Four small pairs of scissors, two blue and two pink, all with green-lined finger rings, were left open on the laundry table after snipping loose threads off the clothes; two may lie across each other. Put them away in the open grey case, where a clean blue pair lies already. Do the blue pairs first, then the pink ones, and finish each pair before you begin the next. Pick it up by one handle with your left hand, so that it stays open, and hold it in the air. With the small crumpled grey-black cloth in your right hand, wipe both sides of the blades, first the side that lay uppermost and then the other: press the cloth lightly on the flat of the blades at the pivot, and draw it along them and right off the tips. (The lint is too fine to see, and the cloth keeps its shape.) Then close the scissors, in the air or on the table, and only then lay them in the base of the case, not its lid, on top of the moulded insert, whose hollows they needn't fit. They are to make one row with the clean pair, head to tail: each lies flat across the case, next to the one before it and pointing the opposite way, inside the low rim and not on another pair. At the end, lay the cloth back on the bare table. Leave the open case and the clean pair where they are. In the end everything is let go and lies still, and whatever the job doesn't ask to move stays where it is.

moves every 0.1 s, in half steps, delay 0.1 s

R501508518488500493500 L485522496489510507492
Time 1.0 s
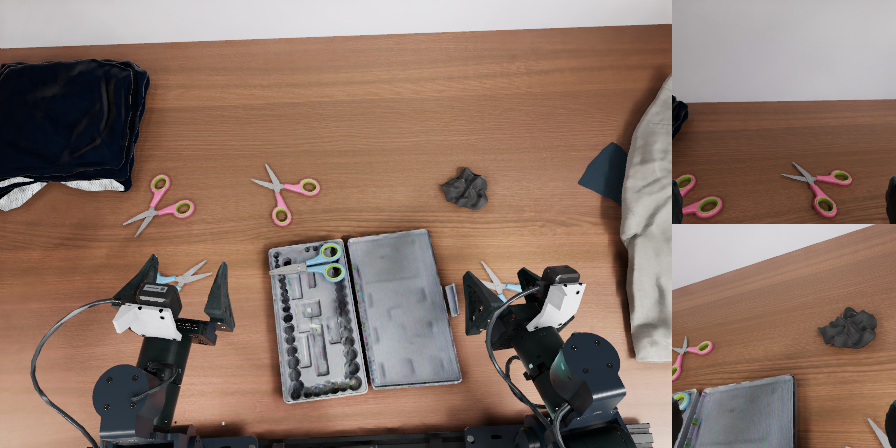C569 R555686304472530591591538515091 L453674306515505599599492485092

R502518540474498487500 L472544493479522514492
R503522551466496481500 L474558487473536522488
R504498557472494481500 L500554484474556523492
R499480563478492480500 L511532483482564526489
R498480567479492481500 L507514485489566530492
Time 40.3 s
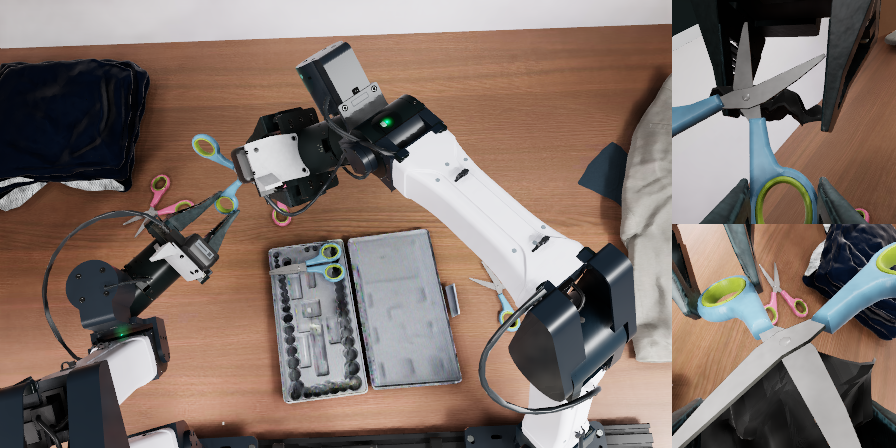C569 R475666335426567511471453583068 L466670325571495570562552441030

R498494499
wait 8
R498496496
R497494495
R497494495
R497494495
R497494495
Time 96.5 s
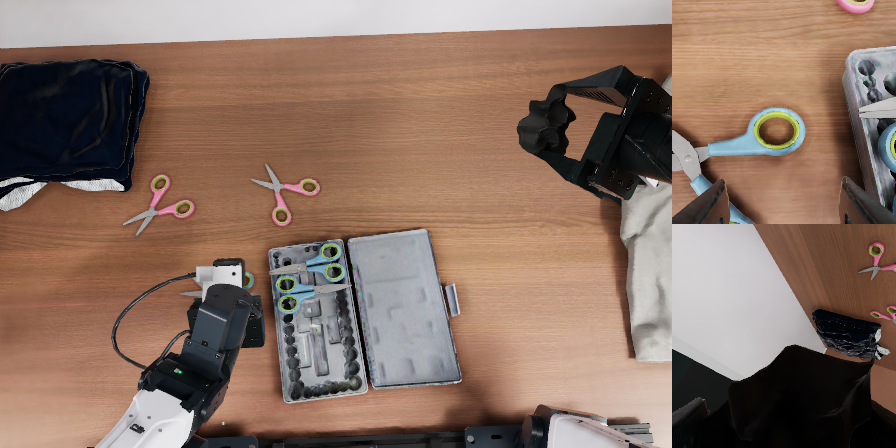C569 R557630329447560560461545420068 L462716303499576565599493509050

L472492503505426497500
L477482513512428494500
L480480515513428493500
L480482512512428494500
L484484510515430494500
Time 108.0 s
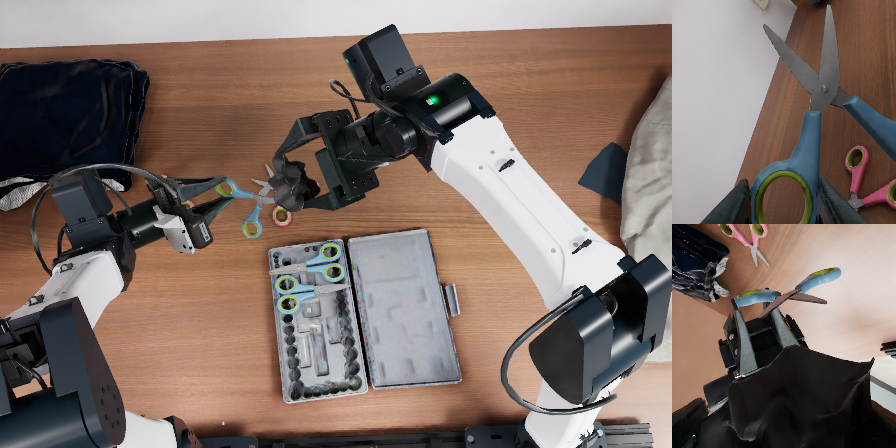C569 R486663328425566496537536414068 L463683336586517549523572434030

R484496495500494503490 L490466515513502503490
R487498494500494503490 L493474512510500503490
R487498494500494503490 L496482505506500502490
R490498497 L499490502
R493498499 L499490502
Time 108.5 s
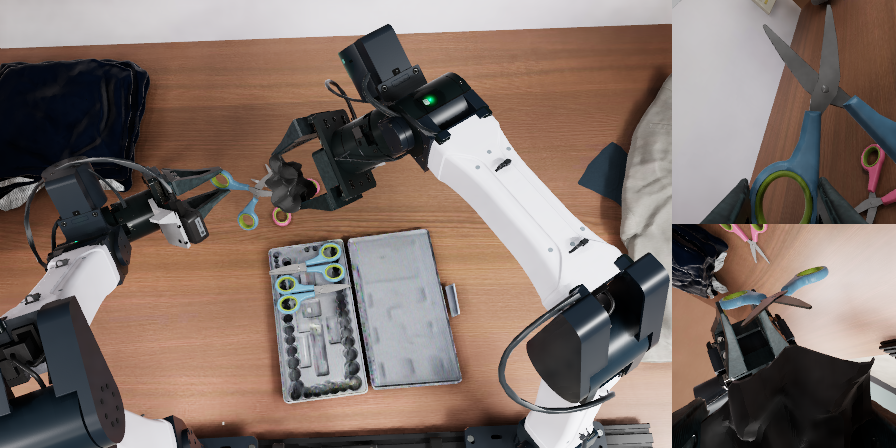C569 R485662328425565494538537415068 L461680337586516549522575438030

L499492502
L499492502
L500494500
L500494500
L500496500
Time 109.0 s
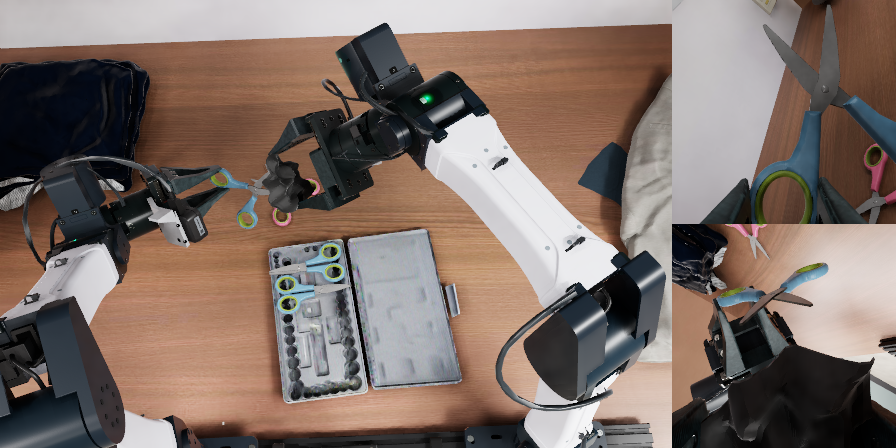C569 R484662328424565494539537416068 L461679338586515549522576438030

hold
hold
hold
R498484486494496511490
R497466475488490521490
R480480474485484529490
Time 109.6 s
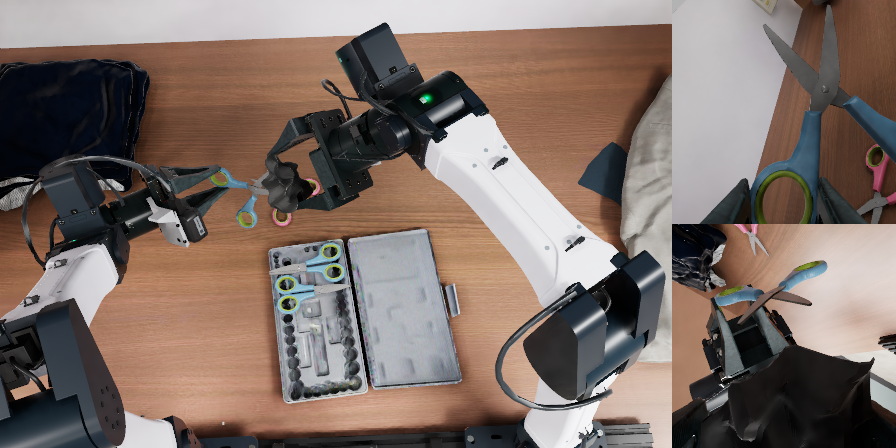C569 R484661327423563492539537416068 L461679338586515549522576438030

R465500480483484535490
R453532488483486528490
R454564487477490513490
R460566486478494505490
R470558489482498501490
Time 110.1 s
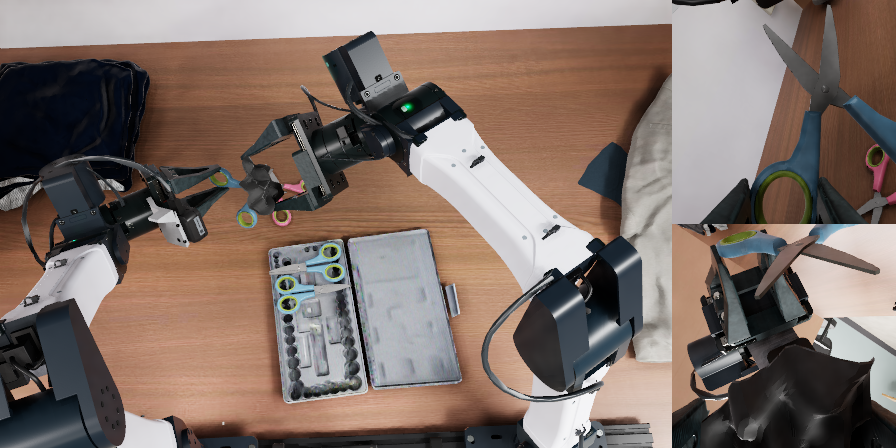C569 R475662326414548482540542419068 L461679338586515549522576438030

R480550497486502499490
R484548500487502497490
R488548499487502494490
R494542498488502496490
R502532501491504495490
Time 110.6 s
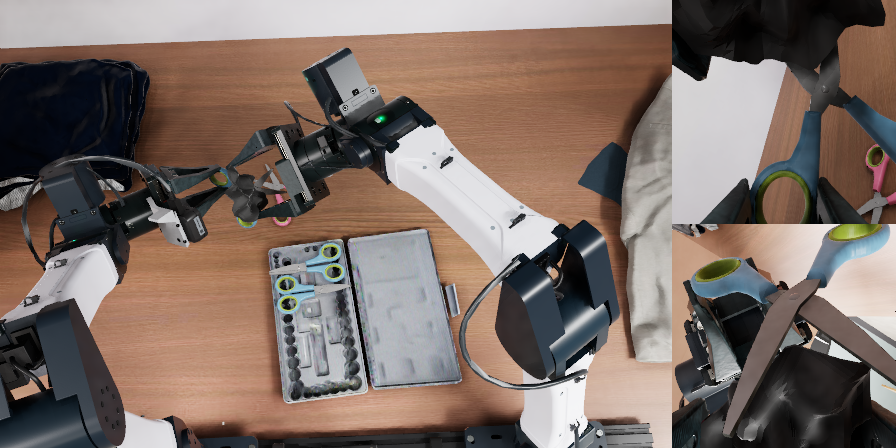C569 R469669327414546479541540418068 L461679338586515549522576438030

R508526503492504497490
R512530507491504495490
R514532511491502495490
R516532515492502497490
R513522516
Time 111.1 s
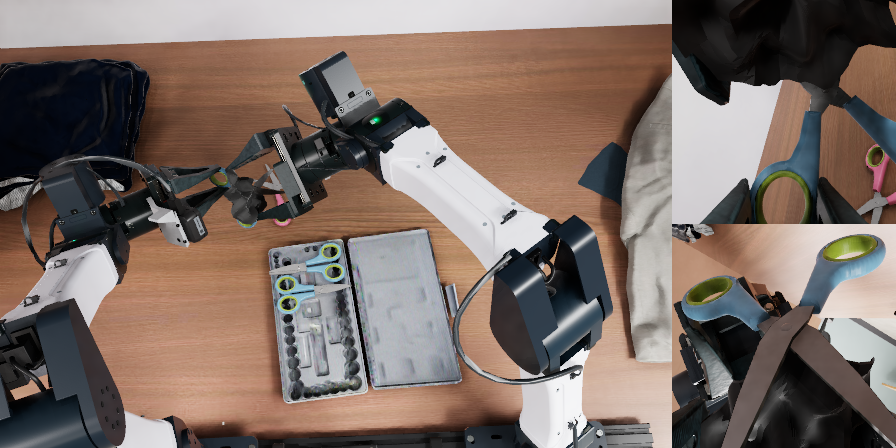C569 R469673327415547478542536417068 L461679338586515549522576438030

R512508514
R513502513
R513500513
R513500513
R513500513
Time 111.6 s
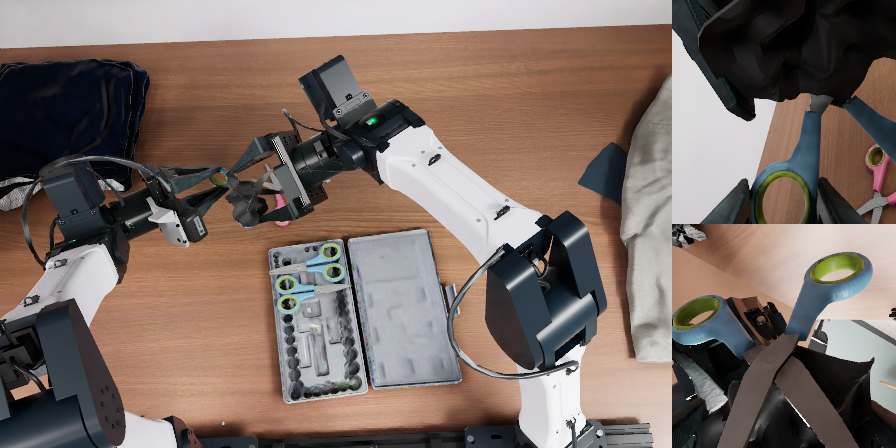C569 R469674327415547477542536417068 L461679338586515549522576439030

R511502511
R508504509
R507504508
R505506507
R505506507
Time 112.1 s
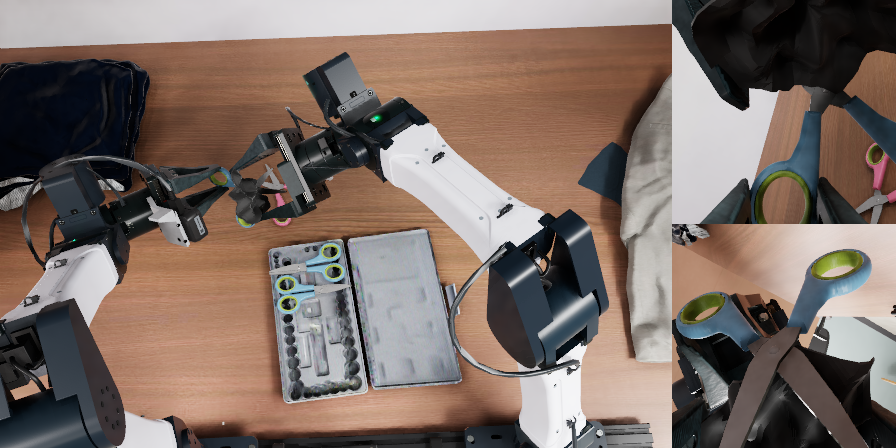C569 R470673328414545477541536416068 L461679338585516550521576439030

R503506505
R503506505
R503506505
R503506505
R503504505
R502504504
R502504504
R503504502
R503504502
R502504501
R502504501
R503504502
R502504501
R502504501
R502504501
R504502501
R507498501
R512494501
R519488502
R526480503
R531472506
R535462510506504499490
R539452515508504499490
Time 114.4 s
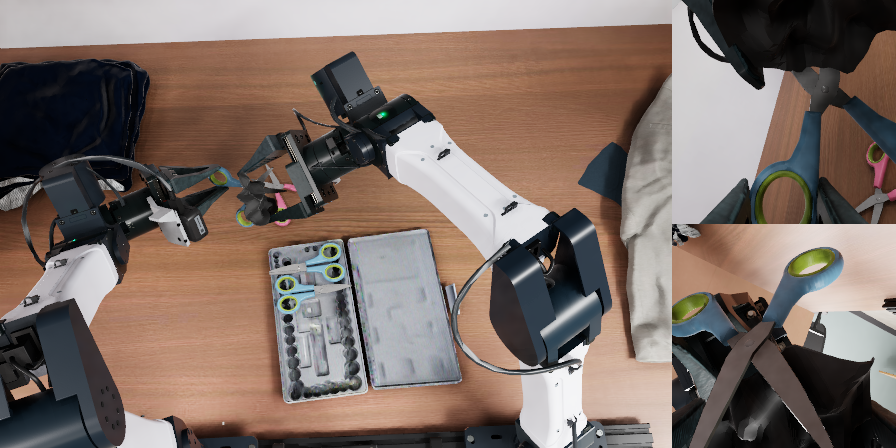C569 R473674327415545474543532416068 L461679338585516550521576439030

R541446519510506500490 L502498497
R539438521513504503490 L502498497
R539434521515504504490 L504496495
R539430521518504504490 L504496495
R538432517519502505490 L504496495
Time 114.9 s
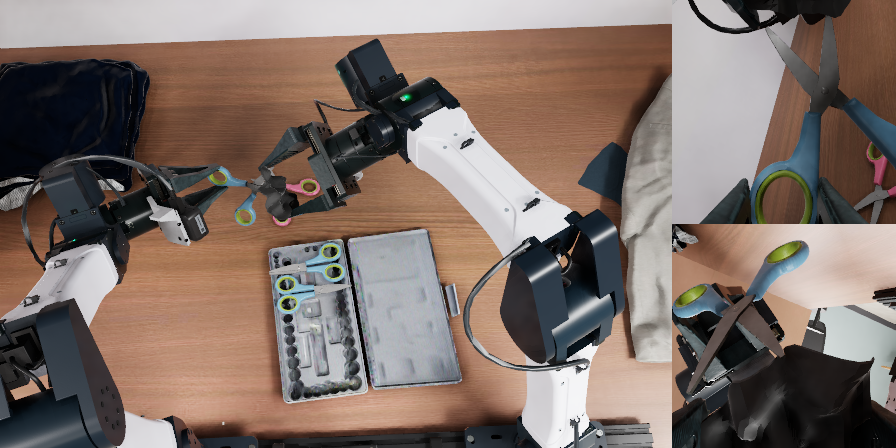C569 R483670329415547475541528413068 L461679338585516550521576439030

R532428505518498506490 L502498497
R516444500520500510490 L496506505
R505458504524502511490 L494508508498494503490
R506472499518506506490 L494508508498494503490
R502488491508506503490 L494508508498494503490
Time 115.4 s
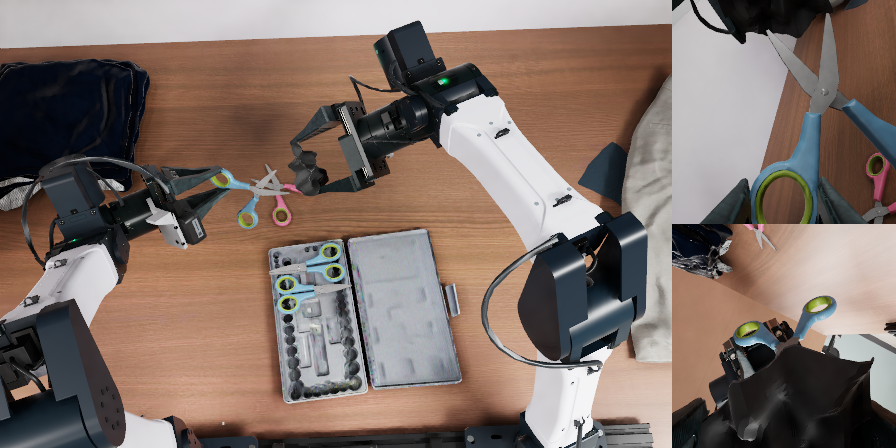C569 R491671337416553489535538414068 L462678337587513547521576439030

R491490488505504504490 L494508508498494503490
R488486483503502505490 L495508506
R486478482502500507490 L496506505
R485470480502500507490 L499504502
R485466480503500510490
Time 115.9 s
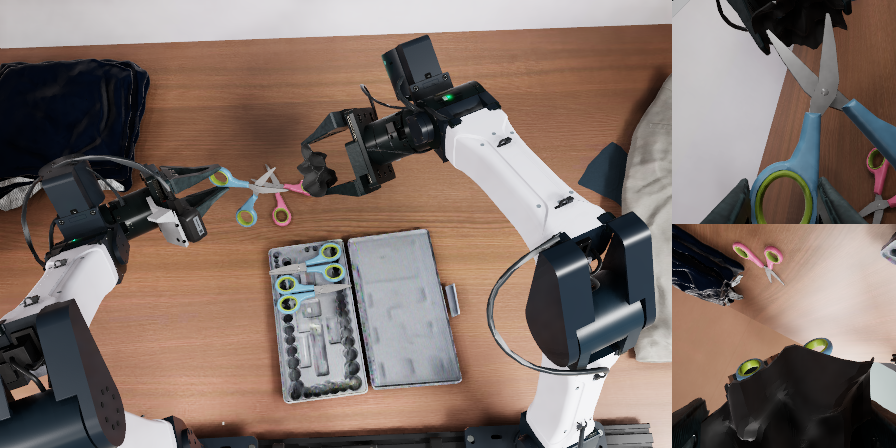C569 R493678340417556496532540414068 L461678338586515549522576439030

R485464480503498510490
R485466480501498508490
R482466481503498510490
R482464478538472510490
R480458474574446510490
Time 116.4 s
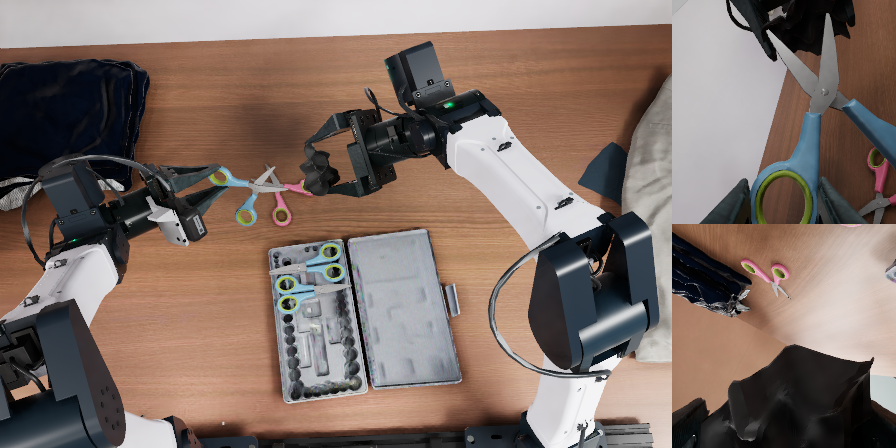C569 R494681341418557500531543415068 L461678338586515549522576439030

R480452474607424510490 L501504498
R478452473624412511490
R478450473632406510490 L500504497
R478450473637404511490 L500504497
R478450473637402511490 L501504498
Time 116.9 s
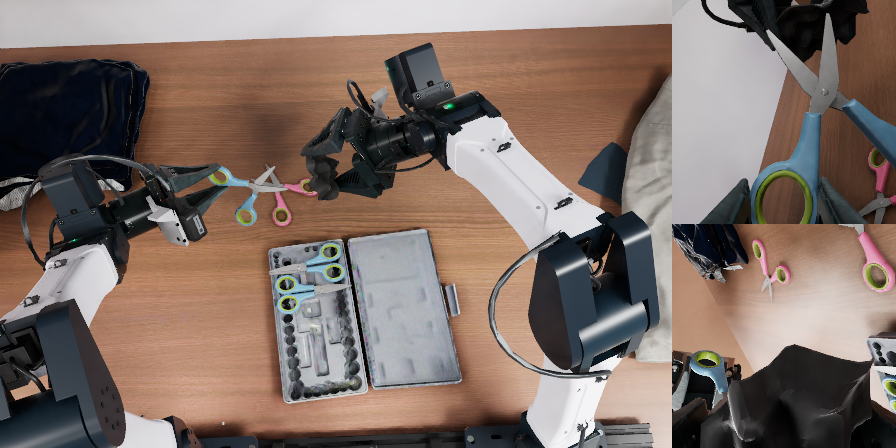C569 R494681342419558500557580481068 L461678338586515549522576439030

R477450471638402512490 L501504498
R478450473638402512490 L500504497
R478450473638402512490 L500504497
R477450471639402511490
R477450471639400511490
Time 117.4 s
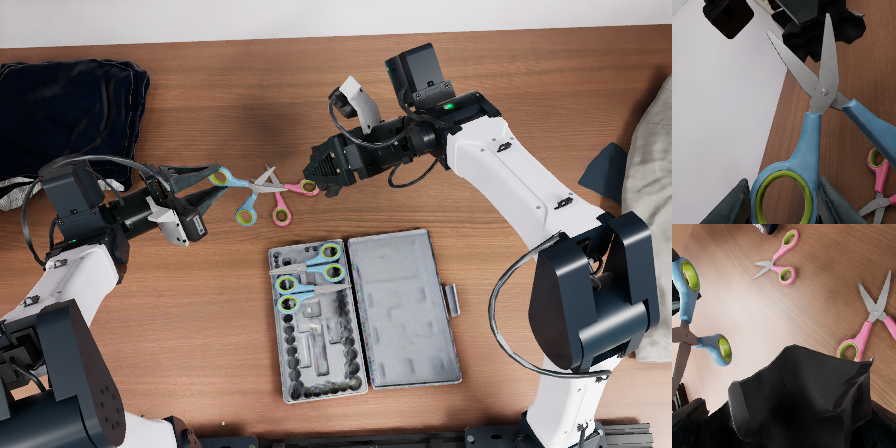C569 R494681342419559500542558570068 L461678338586515549522576439030

R477448471641400512490
R477448471640400513490
R475448470638400512490
R475448470638400512490
R475448470600426512490
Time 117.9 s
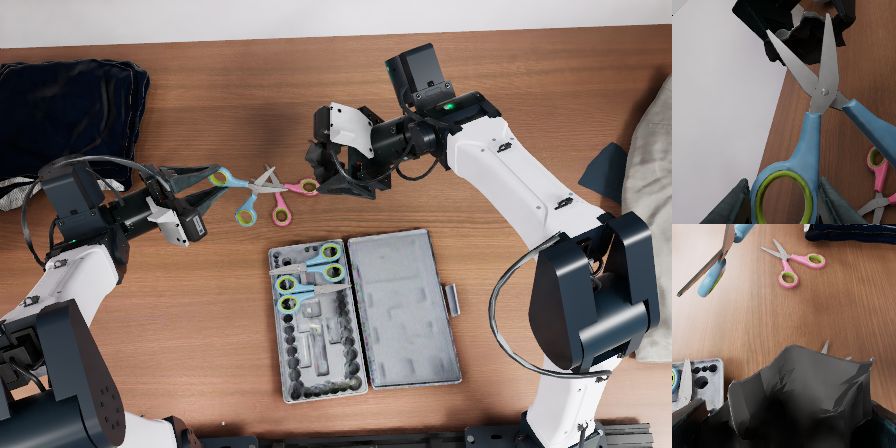C569 R495681342419559501489483598068 L461678338586515549522576439030

R475448470563450514490
R475448470533470513490
R475448470517480514490
R475450470509484515490
R476450469504486514490
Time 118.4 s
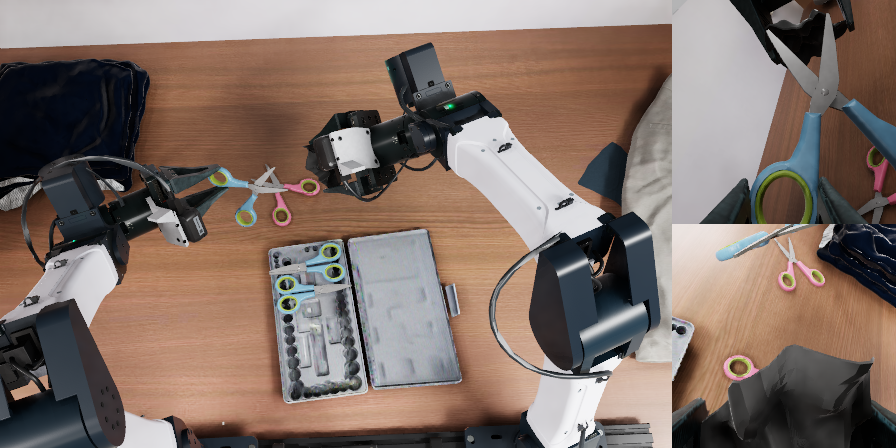C569 R494680342419559501472460587068 L461679338586515549522576439030

R478456473503488512490
R480468477500490510490
R484484482497494508490
R487492487495496503490
R494496495
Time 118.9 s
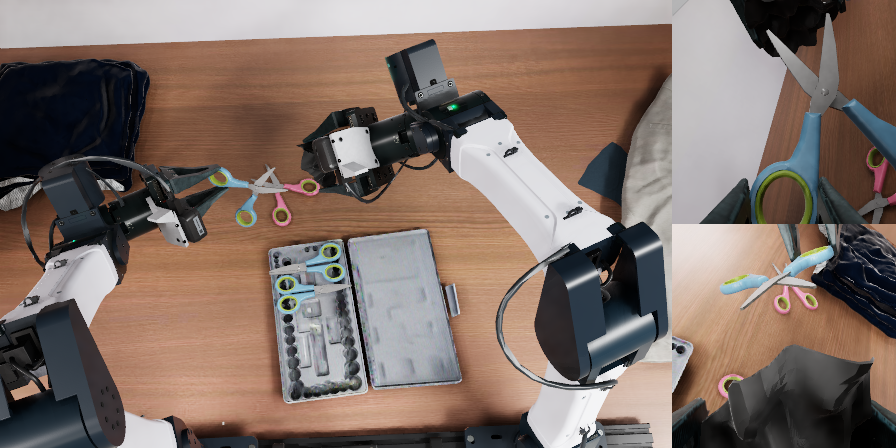C569 R493675340416554499471456585068 L461678338586515549522576439030

R497498500
R498496503
R499498504
R499498504
R499498504
R499498504
hold
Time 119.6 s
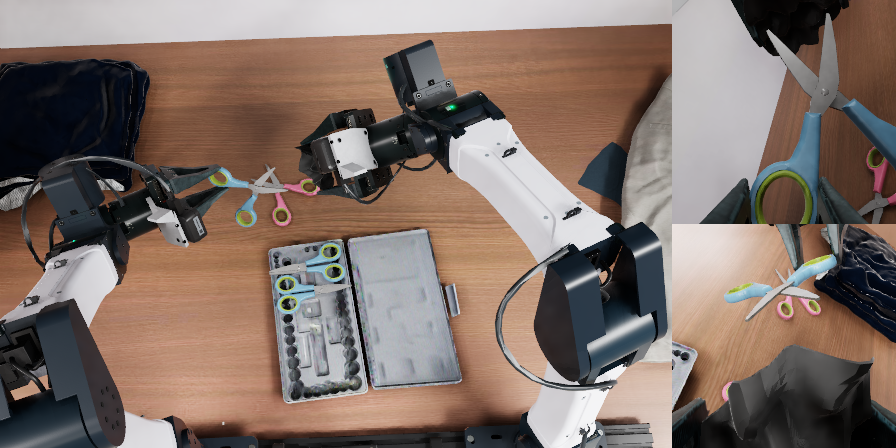C569 R492674339416554498471457585068 L461678338586515549522576439030

hold
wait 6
R516510518505508494490
R532514533508514486490
R532522540512520481490
R527526544513524480490
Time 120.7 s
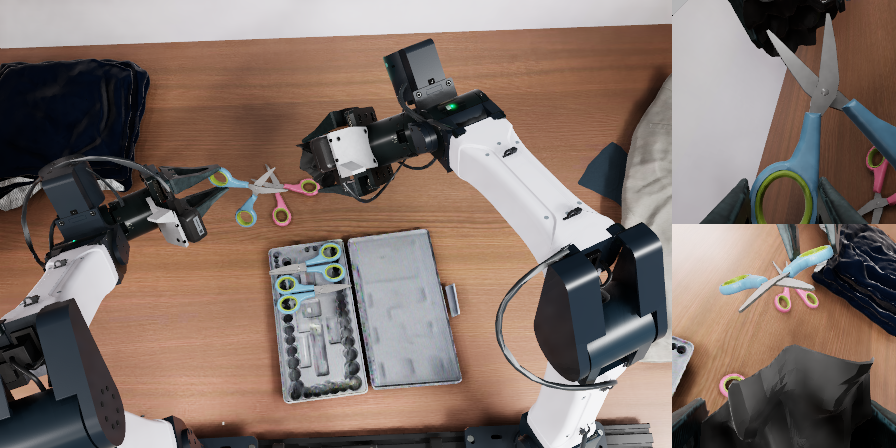C569 R493675340417556501471457585068 L461679338586515549522576438030

R499534530512524481490
R474546510508522481490
R452560483500516484490
R445562472496510489490
R468554480492510491490
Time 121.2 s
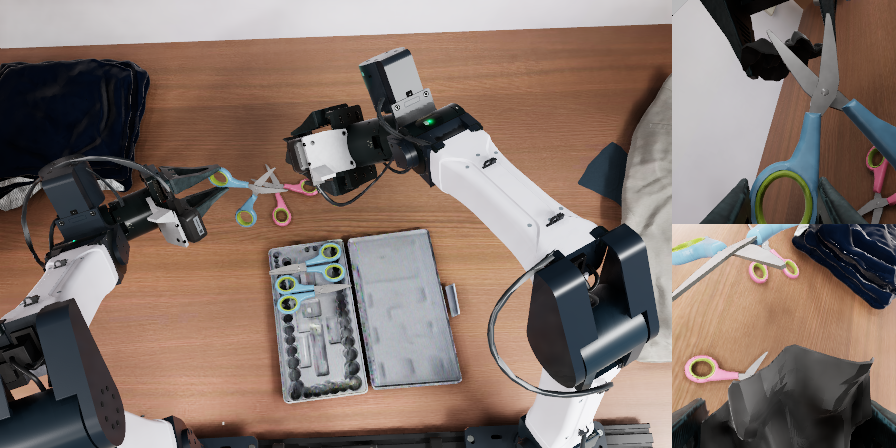C569 R486679344423562515476450583068 L461679338586515549522576438030

R478550480491510493490
R480552480491508493490
R477554474491506493490
R483550476491504493490
R491536470491506493490
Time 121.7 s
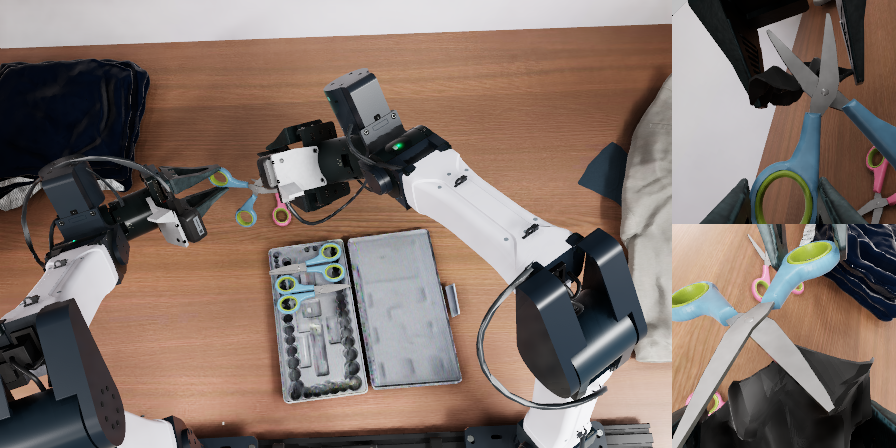C569 R478681340423562516477450583068 L461679338586515549522576438030

R493522461493506492490
R498520468495504493490
R503508480
R507498488
R507498488
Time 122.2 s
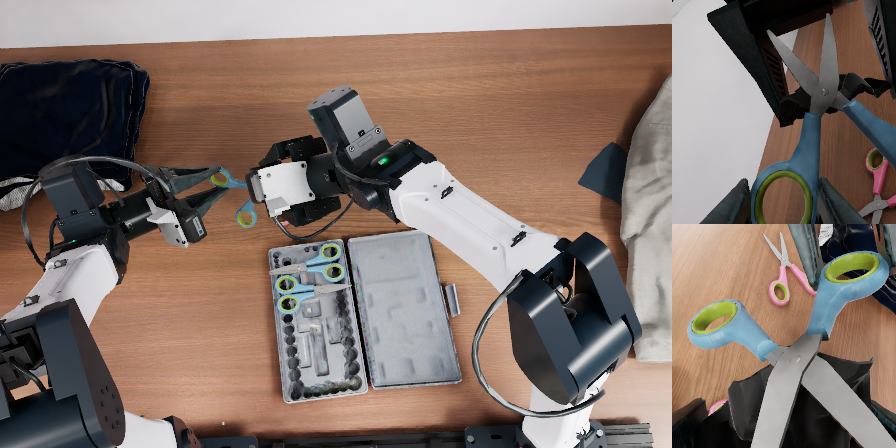C569 R476685336426565516477453585068 L461678337586515549522576438030

R507498488
R507500488
R503498490
R501498493
R499498494
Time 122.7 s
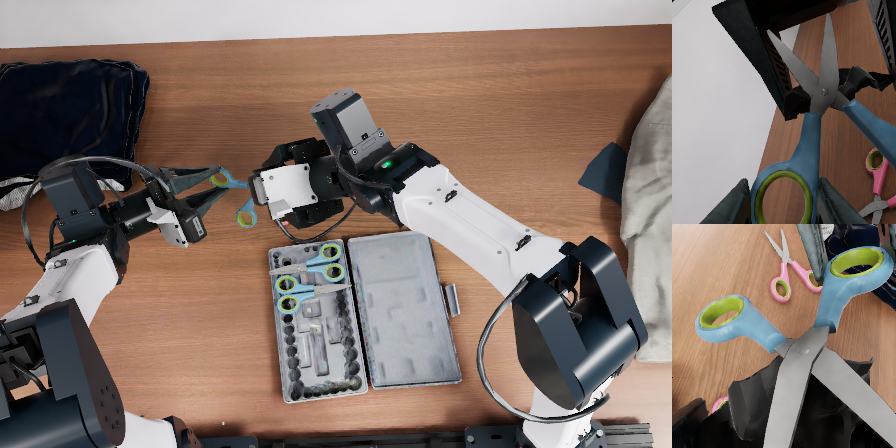C569 R477685335426566517478453585068 L461678337586514548522576438030

R498498496
R498498496
R498498496
R498498496
R498498496
R498498496
R497498498
R497498498
R497498498
hold
R497498498
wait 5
R502494497
R507490498
R512484497
R518478496
R526470500
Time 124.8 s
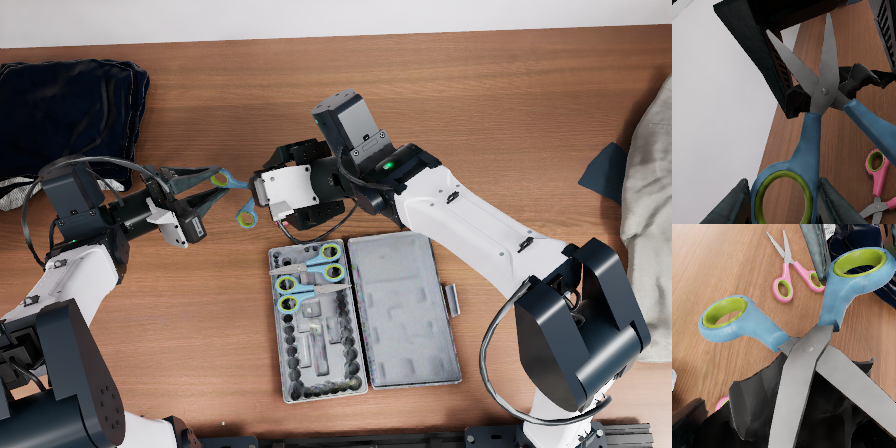C569 R478685335427566516477454586068 L462678337587514548522576438030

R532464502 L499502504
R535458504 L499502504
R535456507505498504490 L499502504
R537454511505498504490 L499502504
R539450513506498505490
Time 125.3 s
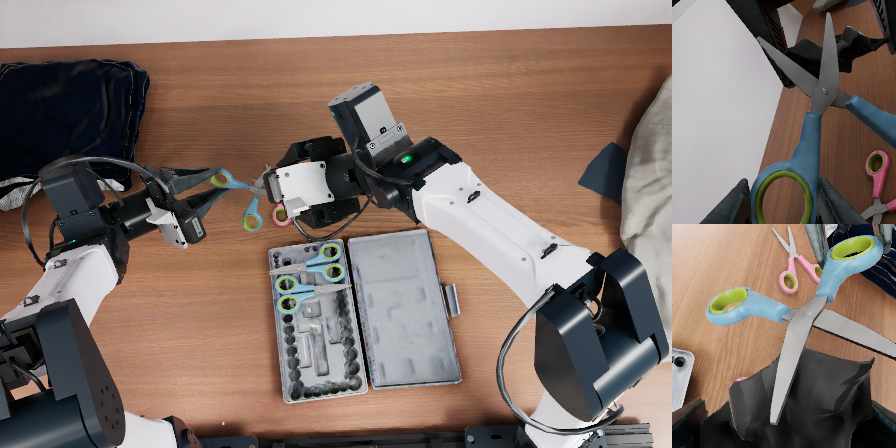C569 R484681334428568514477457587068 L462678337587514548522576438030

R538444517508498506490
R538442520508498506490
R536440519511498506490
R536440519511498506490
R551440525512504501490 L506492492502506497490
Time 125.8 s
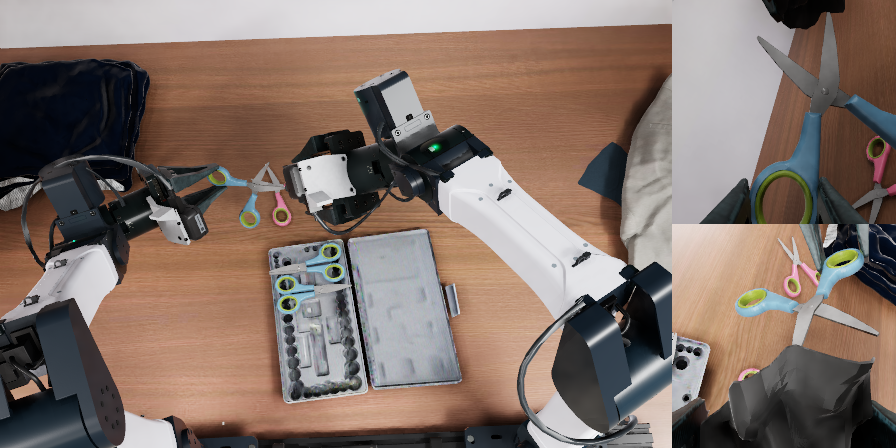C569 R489674331425565511475457587068 L460680339584518552522576438030

R570442535510508497490 L510488487502510494490
R559460539509510495490 L510488487503510492490
R539474538512508494490 L509488489505510494490
R524494534511508493490 L507490491504508495490
R524504534508510493490 L505494494501506496490
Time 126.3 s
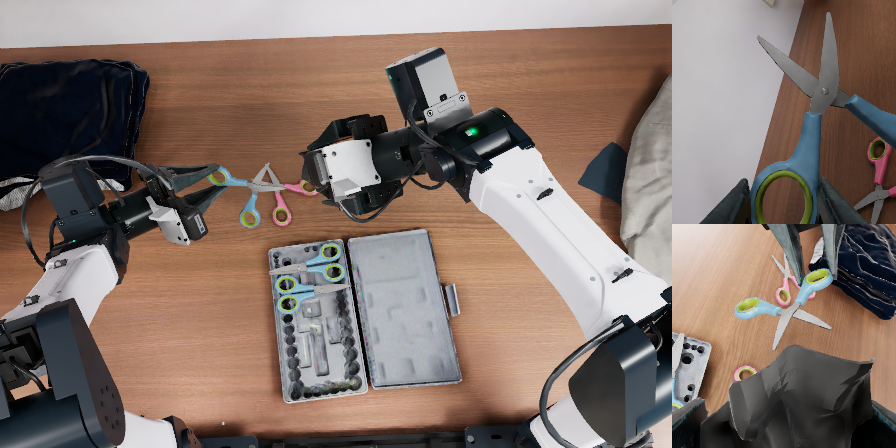C569 R495664331423563510475455586068 L461679338585516550522576439030

R524506534506510492490 L502496497
R524506534506510492490
R521506532506510492490
R515510522503508492490
R509514515501506493490
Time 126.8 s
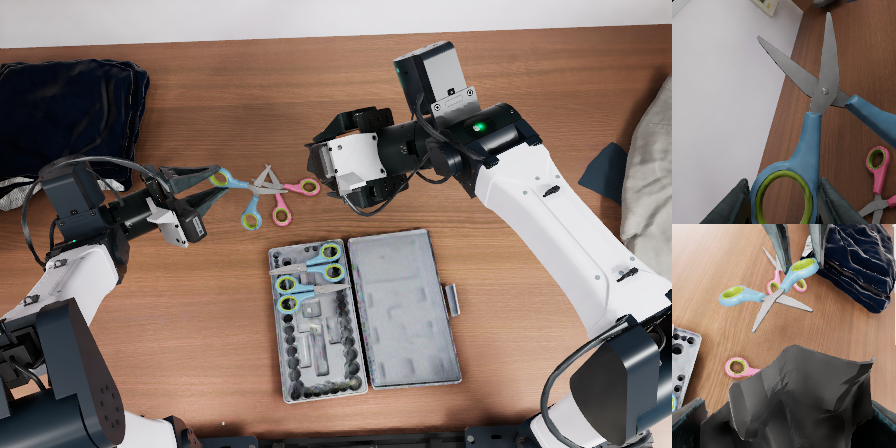C569 R497664334424563514477453585068 L461679337586515549522576439030

R505512509
R501510506
R500510503
R499510502
R500508500
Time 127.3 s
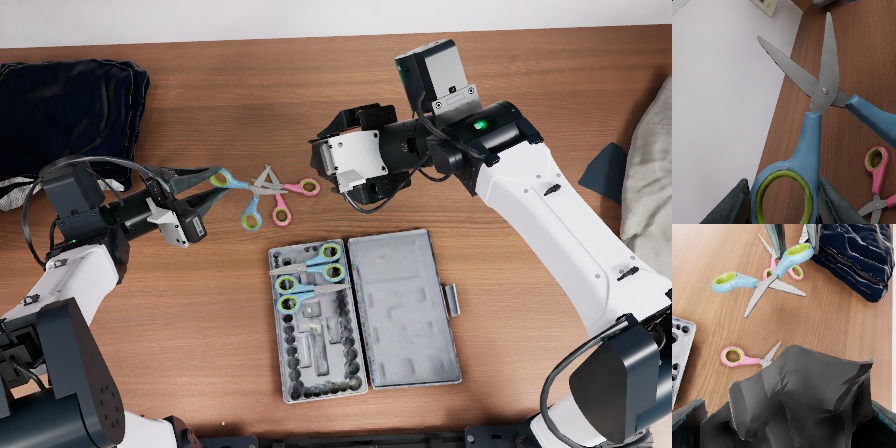C569 R498664335425565516477453585068 L461679337586515548522575438030

R500504500
hold
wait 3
R529498495496504502490 L500502497494492498490
R557496492492510504490 L502506494487486494490
R580492486491514505490 L504514485477480490490
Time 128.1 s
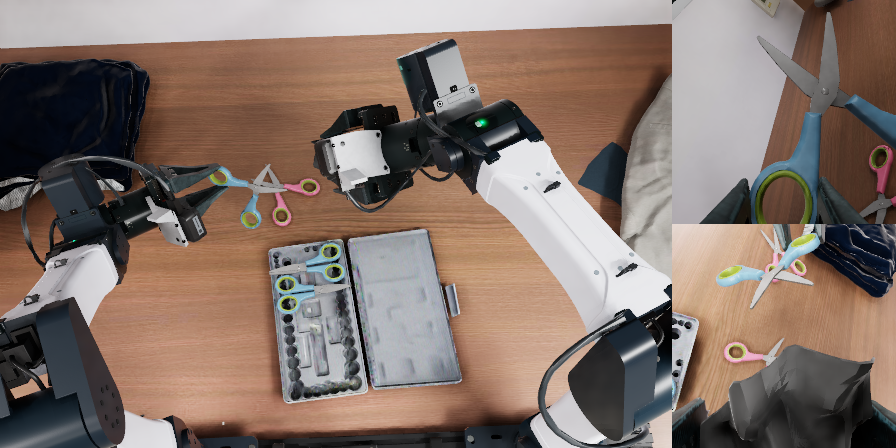C569 R502666337427566517480456587068 L461678338585514550523577440030

R561488474492508507490 L504516482474482487490
R558478469495506509490 L506510482474480487490
R563480466494508508490 L506508482474478487490
R577484467491510508490 L509510479473476486490
R555484472495506509490 L507508485476480489490
